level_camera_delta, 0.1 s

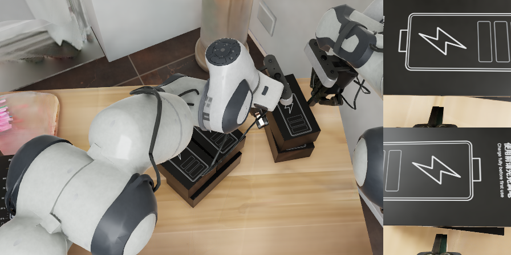R 314 1066 641, -34 93 -13, -30 2 95, 0. L 177 1064 599, 34 94 11, 30 0 -95, 0. Camera 1166, 0 88 47, 100 0 0

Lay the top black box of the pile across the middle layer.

R477502495502501502499 L530497507502502496501
